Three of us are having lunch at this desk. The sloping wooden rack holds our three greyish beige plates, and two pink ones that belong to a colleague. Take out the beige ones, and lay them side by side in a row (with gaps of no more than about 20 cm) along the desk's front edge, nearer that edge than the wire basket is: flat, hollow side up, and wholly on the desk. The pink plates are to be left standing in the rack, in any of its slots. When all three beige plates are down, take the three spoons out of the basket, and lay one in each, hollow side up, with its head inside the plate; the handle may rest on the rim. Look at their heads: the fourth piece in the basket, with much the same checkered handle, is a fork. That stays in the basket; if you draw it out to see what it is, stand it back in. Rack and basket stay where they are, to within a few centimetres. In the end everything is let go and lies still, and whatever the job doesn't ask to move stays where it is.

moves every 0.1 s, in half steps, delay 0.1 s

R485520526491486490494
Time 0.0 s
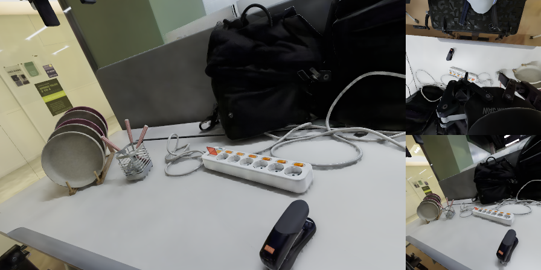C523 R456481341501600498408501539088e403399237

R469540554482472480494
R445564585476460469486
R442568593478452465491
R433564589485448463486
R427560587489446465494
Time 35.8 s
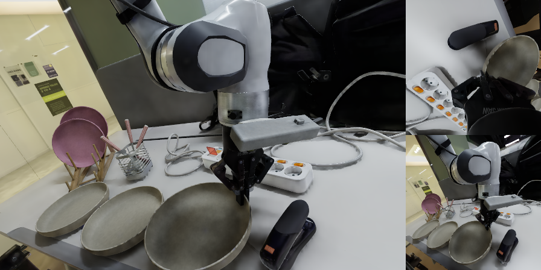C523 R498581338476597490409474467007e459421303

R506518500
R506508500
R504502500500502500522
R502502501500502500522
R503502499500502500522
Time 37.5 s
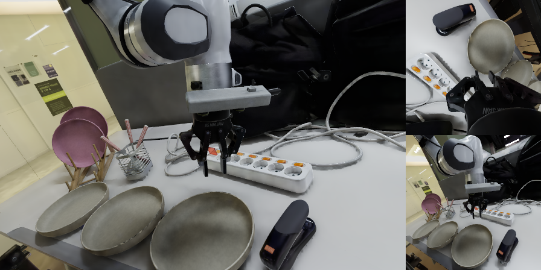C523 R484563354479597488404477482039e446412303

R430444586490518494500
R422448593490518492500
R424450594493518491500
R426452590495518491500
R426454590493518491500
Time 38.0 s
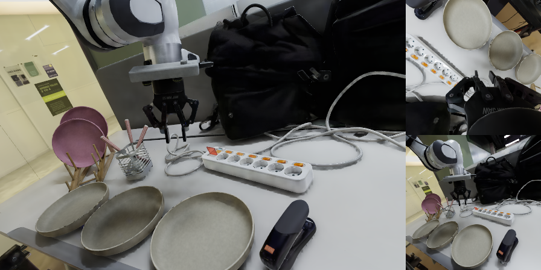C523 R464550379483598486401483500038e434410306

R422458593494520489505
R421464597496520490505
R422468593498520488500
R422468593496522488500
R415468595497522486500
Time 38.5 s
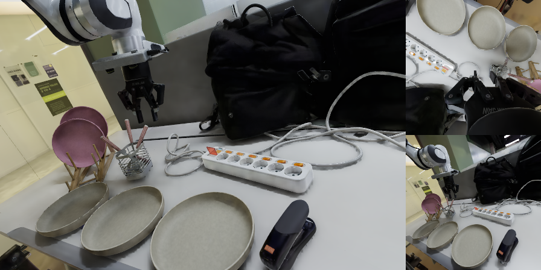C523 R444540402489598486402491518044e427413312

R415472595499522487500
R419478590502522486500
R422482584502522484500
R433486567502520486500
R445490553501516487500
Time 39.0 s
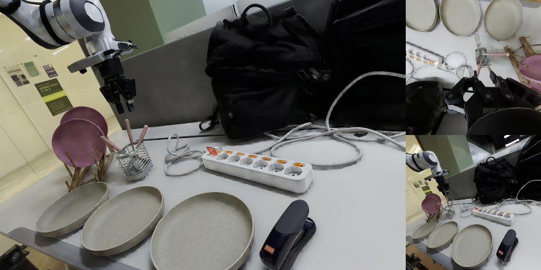C523 R418534427499599489408503539044e418421322

R482496527500508494500
R501498509
R508500497
hold
hold
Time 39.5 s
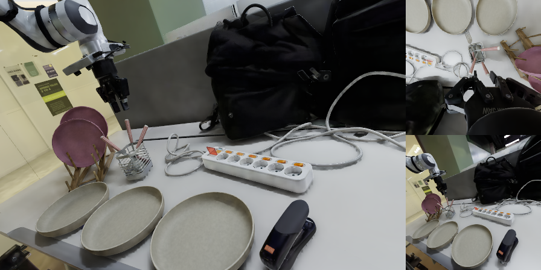C523 R416533431501599489410506542044e414425325

hold
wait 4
R492510510512488492500
R482520518523476486500
R475538518528472484500
R482544516528474485500
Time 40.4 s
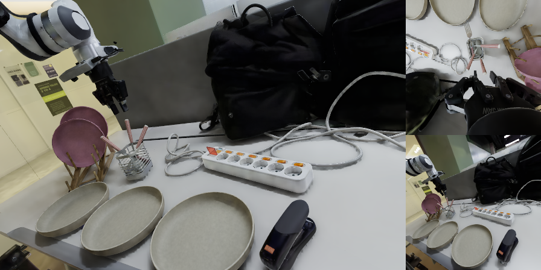C523 R412537433510599503405508530044e412424324

R502552516516486492500
R507558509505496498500
R509550510
R506540511
R500518504500500500460
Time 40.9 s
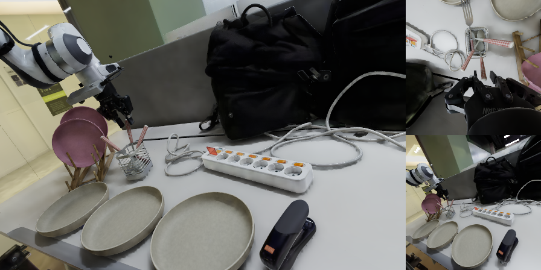C523 R413550436513599511403509524044e410426325

R500504504500500500460
R501498503498500499460
R501502498498500499469
R500500500500500500478
R499502502500500500485
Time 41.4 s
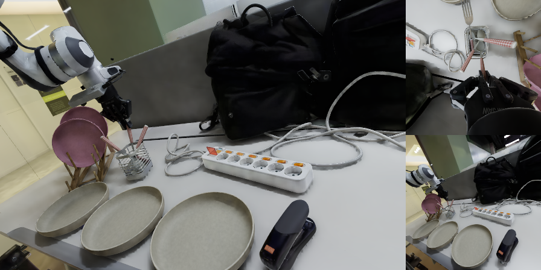C523 R413551436513599511404510524015e410427326

R499502502500500500486
R501476507500500500486
R501452513
R500428515
R500424511
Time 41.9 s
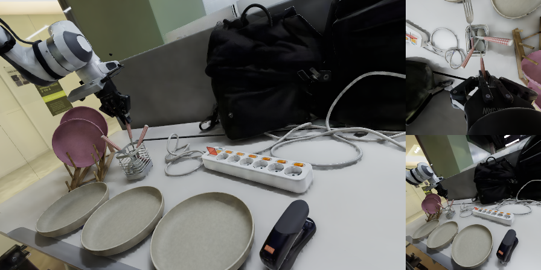C523 R413542439513598512404510525015e411425324

R499418508
R500408506
R498414504
R499428502
R500470500
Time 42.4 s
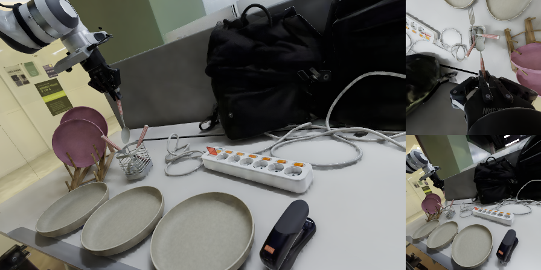C523 R413521441513598512404510525015e411420320

R500492500
R499504497
hold
hold
hold
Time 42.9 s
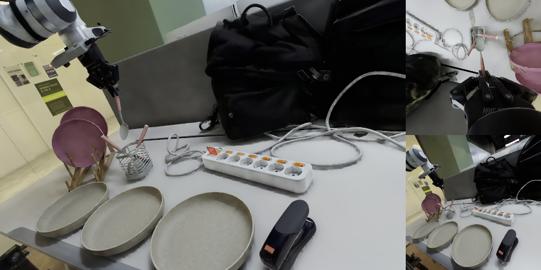C523 R413520441513599511404510525015e412419319

R490504466487506510490
R480512433474512520490
R486520397461516527490
R496528384455520529490
R515542381454518527490
R528546390457516521490
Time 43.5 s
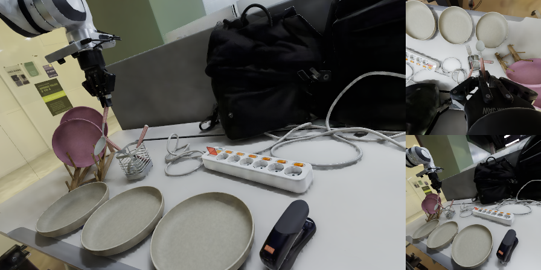C523 R411526418493598481407500537015e416418319

R541556400459514515490
R549562408462512513490
R557570420468508509490
R559576425469506507490
R558586439472502504490
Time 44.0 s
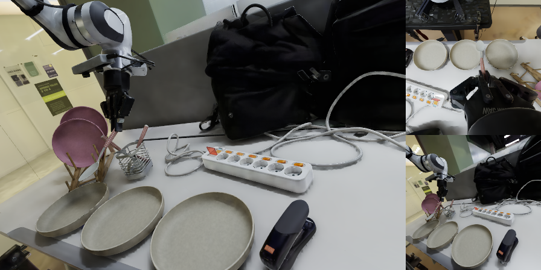C523 R425544391476582448412504547015e425427325

R556596448476500501490
R543600464484498498490
R532600470487496499490
R518584488494496498490
R510572496
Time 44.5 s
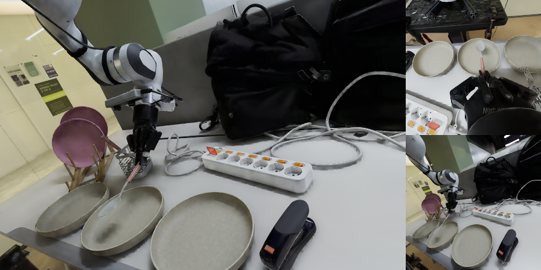C523 R435570380477574436411511545015e430441334

R503548503
R502534501
R501520503
R502512501
R502504501498498499522
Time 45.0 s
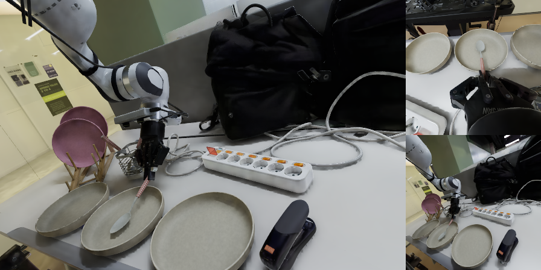C523 R436578381477574437411511545015e431448336

R502502501498498499522
R501502498498500499522
R501500498500500500513
R501500498500500500505
hold
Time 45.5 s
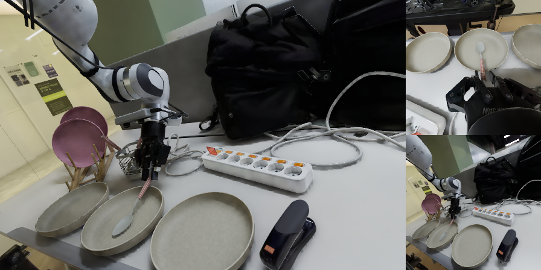C523 R436579381477574436411511544036e431449337

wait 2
R508474518
R514448538
R508414560501504487500
R498406566504508476500
R474408569509508463500
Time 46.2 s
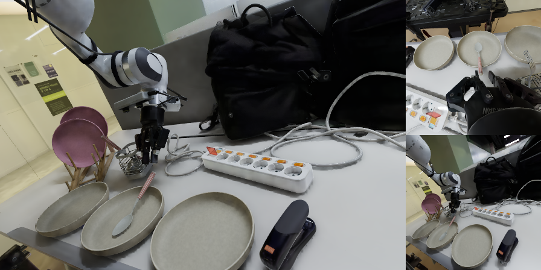C523 R437564392482577439414517548036e428446336

R463412567511510457500
R449422565515510454500
R443430565518510451500
R425446560521508448505
R414454555522508446505
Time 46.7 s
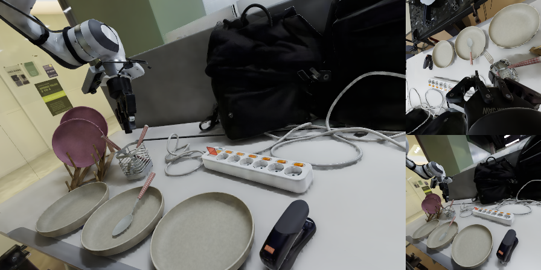C523 R422543410512587453433542560037e411438333

R404470549525508445505
R403478546527506446500
R403494536525504450500
R403504529524504453500
R427512520520504463500
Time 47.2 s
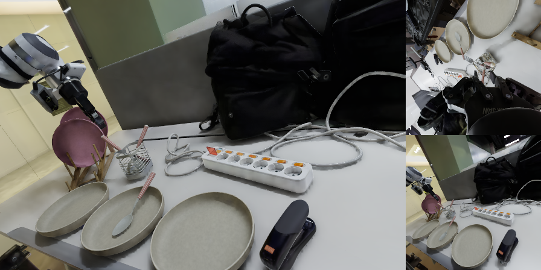C523 R395539420551581472459552575042e390442330

R446514515517502468500
R480506507509502484500
R497498503
R508494501
R504496502
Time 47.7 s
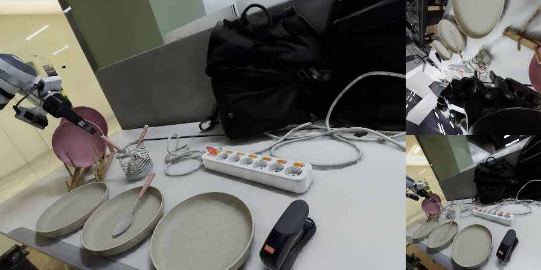C523 R388541422561576477467551580042e381451330

R494502498
hold
hold
hold
hold
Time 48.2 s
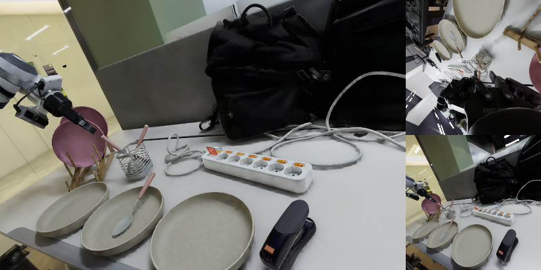C523 R388541422561576477467551580042e381451330

hold
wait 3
R519522495
R536544491
R547556491
R543548490
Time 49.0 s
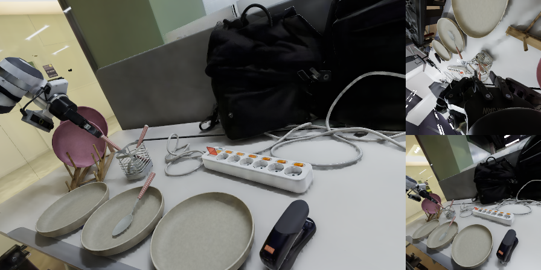C523 R394549421561576476467551579042e382450330

R528532490
R522526490
R512514496501500498460
R507504499501500498460
R501498503500500500460
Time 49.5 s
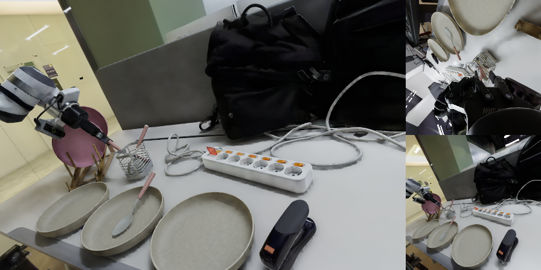C523 R399554419561575476467551579030e384449331

R500498500500500500470
R500500500500500500479
R500500500500500500485
R500500500500500500485
R488480502500500500485
R477460503
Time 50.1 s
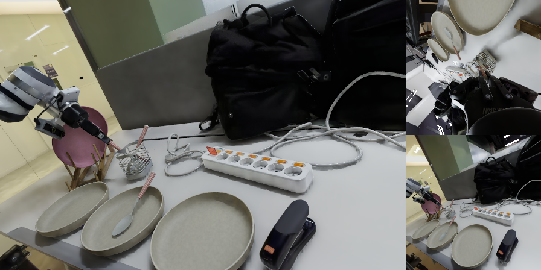C523 R399554419561575476467551579015e384448330

R469442502502500501490
R472440499501500503490
R492434499506500518490
R507422499510500532490
R521412496515500543490
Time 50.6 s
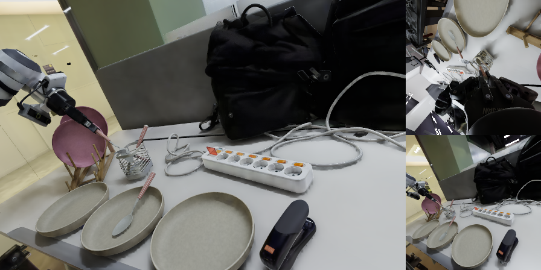C523 R393539420555581479463546581015e385440327

R523416492517500544490
R513440495513500536490
R510450496511498531490
R503476497506498516490
R501496498
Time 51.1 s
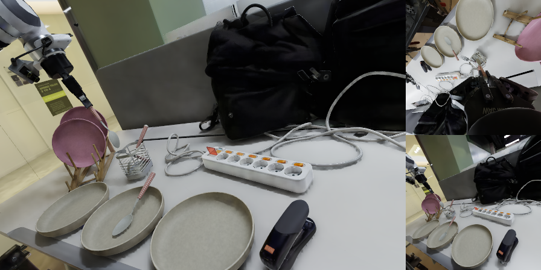C523 R398518420525596491452521585015e399417315

R496510498
R498504504
R504496502
R502496501
hold
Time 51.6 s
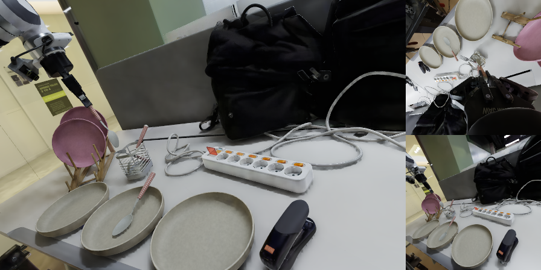C523 R398520420525596491452521585015e401415313

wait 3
R498502490494500519490
R495504481491498537490
R502516458493500560490
R501528440496502568490
R497548423498506566490
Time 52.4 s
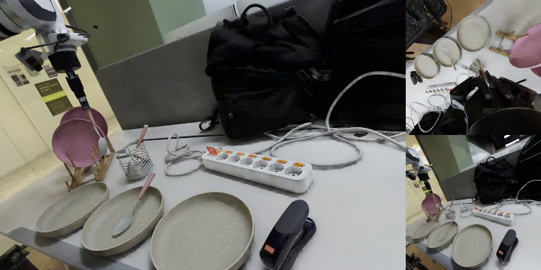C523 R397523411489598485446507584015e408412311

R497554423501510561490
R497560423504512558490
R502560423507514557490
R504566424508516553490
R502570427509518551490
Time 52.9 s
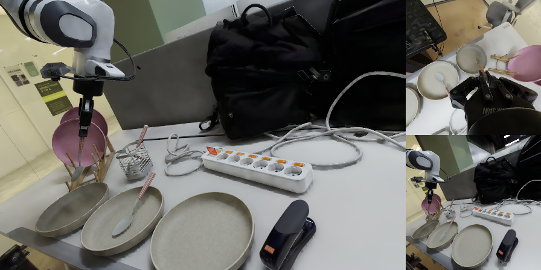C523 R398538390439579491460480589015e421410309

R502580432509520551490
R505584437508522553490
R507592453511524552490
R502594468514526549490
R499584493510520532490
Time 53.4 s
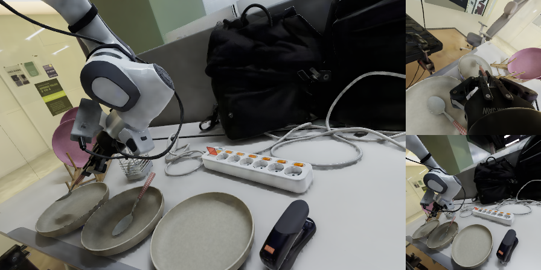C523 R399561374410542512493461592015e436422319

R497572507506510516490
R495544517
R494532510
R502522501
R505512504
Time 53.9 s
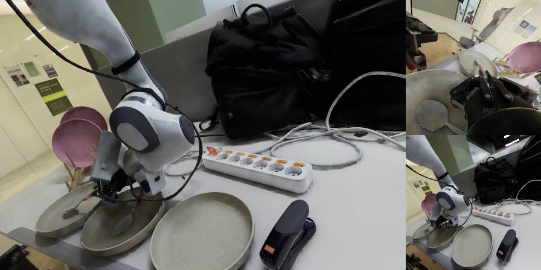C523 R399574374408536516500458591015e444436327

R502502505500502500521
R500500504500502500521
R499500502500502500521
R499500502500502500513
hold
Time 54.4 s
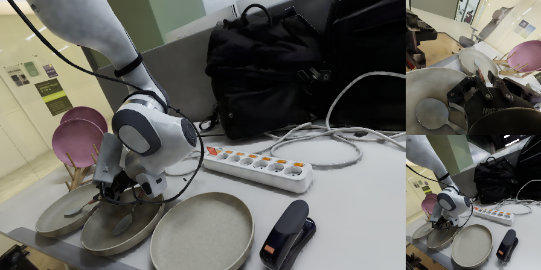C523 R399574374408536517500458591036e444437327

hold
hold
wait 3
R531480493
R561458489
R604452500513490490500
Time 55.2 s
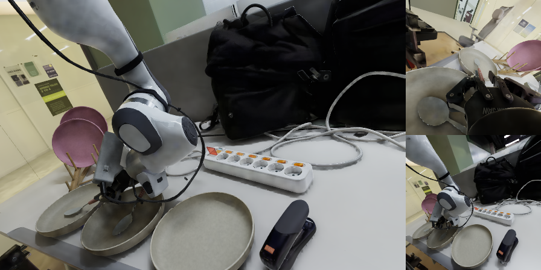C523 R404571374409537518501458591036e445435326

R620466513527480481500
R607476549538472470500
R590472570545466465500
R565460594545464458505
R547454602545464458505
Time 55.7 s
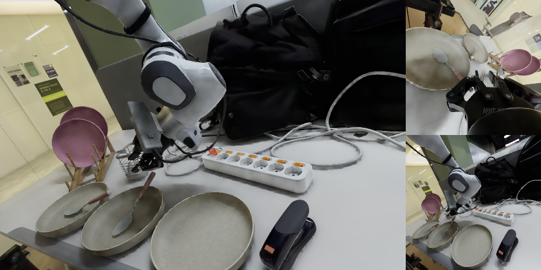C523 R432561388418556513464433565037e446428320

R527454607547464461506
R521454611545464460500
R510452610541466463500
R500452608539468464500
R494466586531474472500
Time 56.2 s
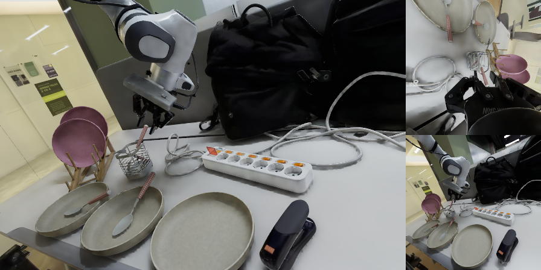C523 R435547418438576518425436517043e438424320

R495476569523480475500
R498492532512490488500
R501500509
R505506493
R504500500
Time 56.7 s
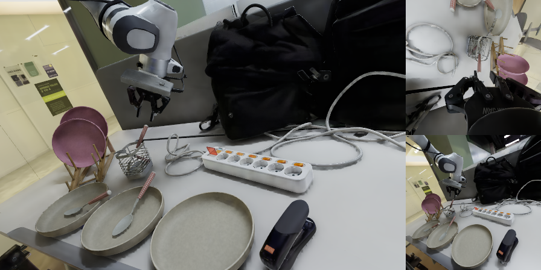C523 R435544427445581521418443504043e434424321

hold
hold
R503502499
hold
hold
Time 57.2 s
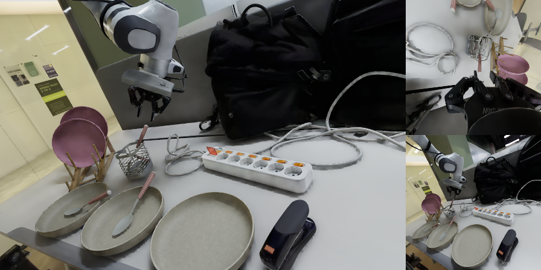C523 R435544427445581521418443504043e435425322

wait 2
R488524508497502503500
R477546519494502508500
R468558526497502507500
R469552524
R473530513
R476524510
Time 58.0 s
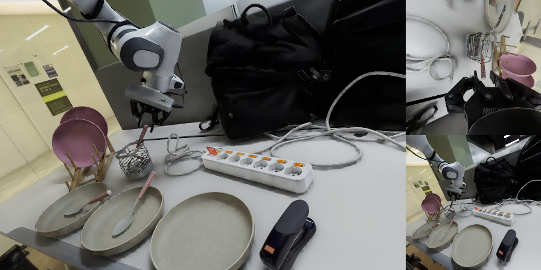C523 R428555430441579519421439506043e435432327

R491514505500502500460
R498506504499500502460
R501498503500500500460
R499498502500500500469
R500500500500500500479
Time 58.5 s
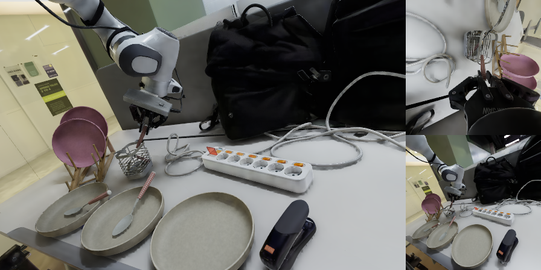C523 R426558431441579519421439506015e435434329

R500500500500500500486
R500500500500500500486
R510482513500500500486
R522462526
R530444536
R531442535
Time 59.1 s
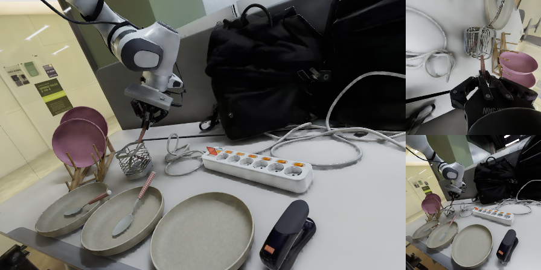C523 R430551436442579520421439506015e436434328

R532432533
R534420533
R532422526
R526434520
R511472509
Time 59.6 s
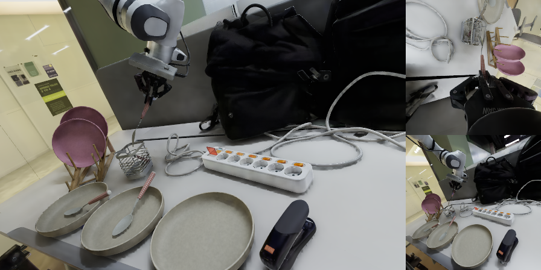C523 R438534443441579520421439506015e438433327

R501494503
R498506499
hold
R501496503
hold
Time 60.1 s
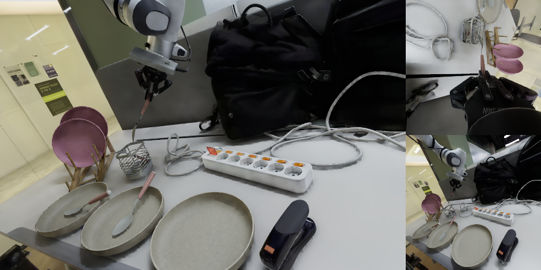C523 R438532444441579519421439507015e437432327

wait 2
R508490471489502485490
R516482442476504469490
R518482404469504450490
R521496386466502441490
R529526373470500438490
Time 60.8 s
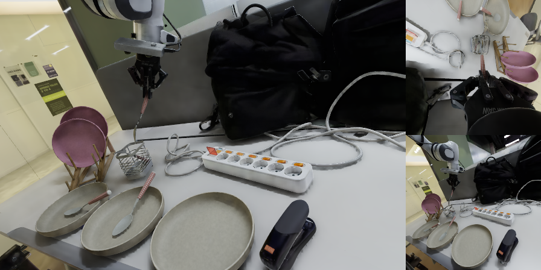C523 R443530426469595502406470517015e428422320

R529534378476498438490
R531544379481496440490
R529546382483494443490
R528550386485492446490
R528554390488492445490
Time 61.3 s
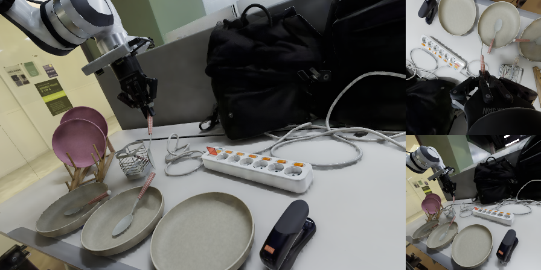C523 R450539398517597483403520514015e414411311

R526558391490490446490
R522560394491488449490
R522564399493486449490
R525568402493484449490
R522570410496482453490
